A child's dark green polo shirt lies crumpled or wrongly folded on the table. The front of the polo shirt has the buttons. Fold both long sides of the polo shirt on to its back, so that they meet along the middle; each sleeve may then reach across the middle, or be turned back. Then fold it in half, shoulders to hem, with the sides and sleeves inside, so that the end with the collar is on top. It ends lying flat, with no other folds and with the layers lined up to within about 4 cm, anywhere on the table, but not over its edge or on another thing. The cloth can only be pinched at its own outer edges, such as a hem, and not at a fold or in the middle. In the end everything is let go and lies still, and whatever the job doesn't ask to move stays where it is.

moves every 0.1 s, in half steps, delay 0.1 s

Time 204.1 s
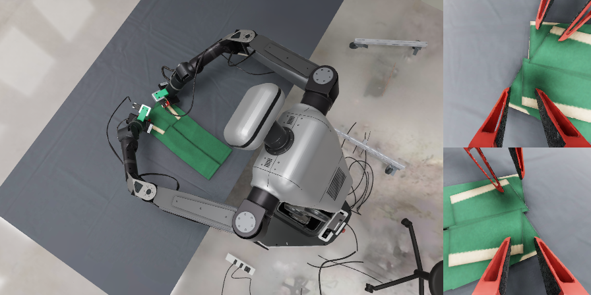C579 R435839365444578473445490583036 L417836347503585553590520462039

R501510498
R503510500
R504512501
R504514501
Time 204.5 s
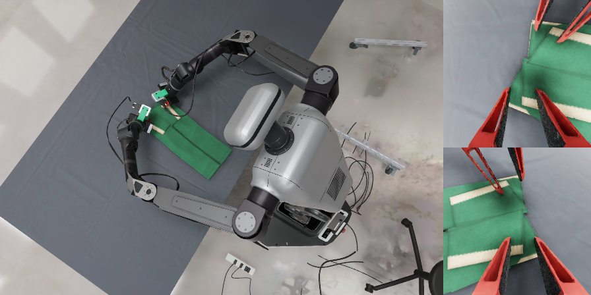C579 R435839365443577472445489583036 L417836347503585553590520462039

R506516502
R507518500
R500500500500500500500
hold
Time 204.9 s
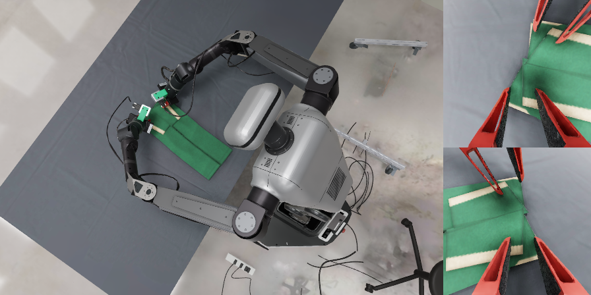C579 R434839365443577472445489583036 L417836347503585553590520462039

hold
hold
R502502501500500500464 L500502500500500500461
R500502503500500500464 L500504500500500500461
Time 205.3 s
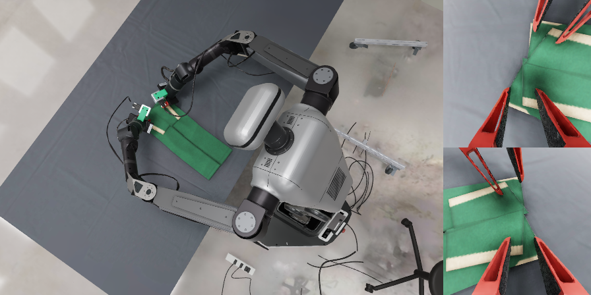C579 R434839365443577472445489583022 L417836347503585553590520462025

R500504503500500500478 L500506500500500500476
R500504500500500500488 L499508502500500500489
R502502501500500500488 L500508500500500500489
R502502501500500500488 L500506500500500500489
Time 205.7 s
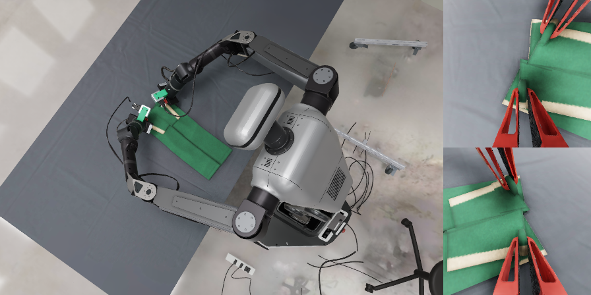C579 R434839365443577472445489583012 L417837346503585552590520462012

L502504501
hold
hold
hold
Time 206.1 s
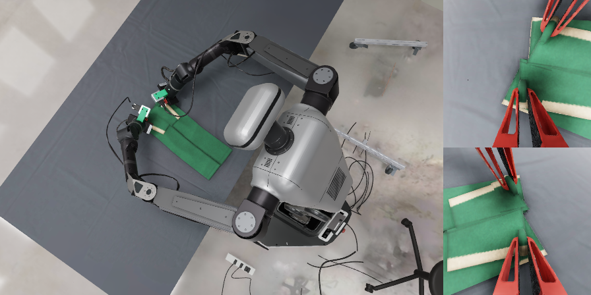C579 R434839365443577472445489583012 L417837346503585552590520462012

hold
hold
hold
hold
R501496498 L500496500
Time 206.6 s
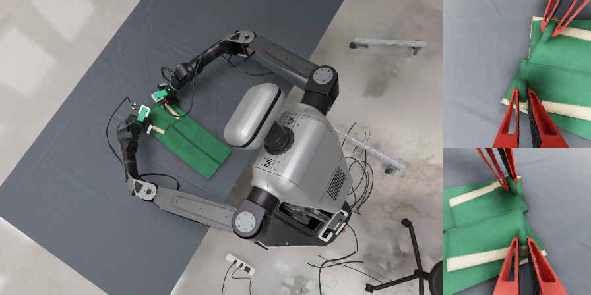C579 R434839365442577472445489583012 L417837347503585553590520462012

R503490500 L503490500503500502490
R504476501502500504490 L504476498506500505490
R503460502501500508490 L505464496510500507490
R504442501501500511490 L502448491513500510490
R505432504502500514490 L501438488514502511490
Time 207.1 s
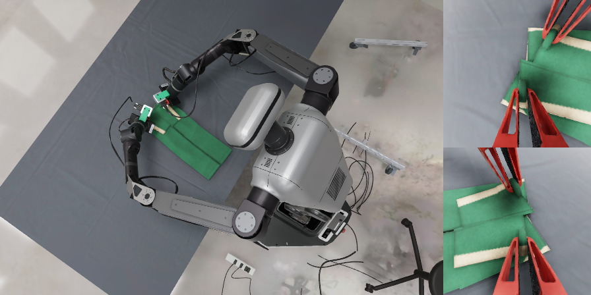C579 R437835363441575472445488583012 L420833347501582557589525463012

R509418504504498518490 L502422481514504508490
R515412504506496522490 L504412478515504504490
R524404495507494528490 L512402471517506501490
R530400490507494530490 L520398465517508498490
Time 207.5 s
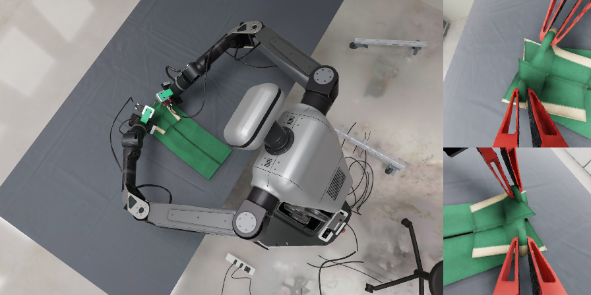C579 R440820360431567472445478580012 L424819345501576566587531462012

R541404483507492528490 L530398455516508499490
R547408478506490525490 L538402451516508502490
R556416470504488521490 L548414444514510505490
R561424463504488518490 L553422437512510507490
